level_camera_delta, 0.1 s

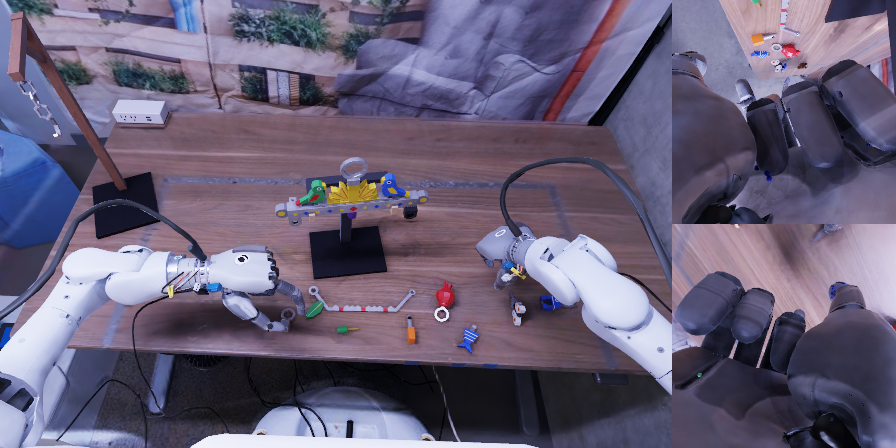R 330 787 436, 35 94 -2, 9 -6 -99, 37, tips -52 -141 240, -48 -185 240, -19 -135 143, 4 -133 146, 21 -137 140. L -83 738 316, 50 85 -16, 77 -35 53, 35, tips -82 144 217, -82 188 217, -35 141 113, -14 141 110, 7 145 107. Camera 881, 0 81 58, 100 0 0

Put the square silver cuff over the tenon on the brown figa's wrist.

R520503507501505497503t500500500i500500500m500500500r500500500 L502504495506506504502t500500500i500500500r500500500l500500500
